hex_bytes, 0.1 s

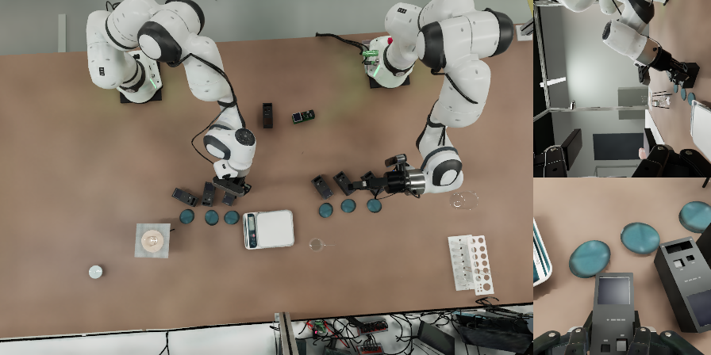R -137 1502 99, -20 86 -47, -91 1 41, 41. L 291 1238 106, -100 0 -9, 0 100 0, 68. Camera 1525, 0 99 11, 100 0 0

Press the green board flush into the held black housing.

800800800800800800FCB800800800800800800370
